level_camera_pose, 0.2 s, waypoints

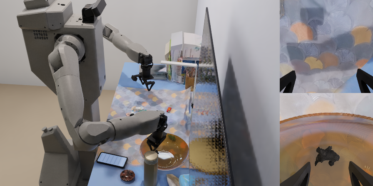R 86 1245 1280, -9 100 3, 57 3 82, 57. L 44 1199 1837, 0 100 -1, -40 1 92, 89. Camera 1304, 0 56 83, 100 0 0
R521811570491600503557503582057 L511800709500600499460501592089

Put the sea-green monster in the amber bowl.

R538799590492600497554507584063
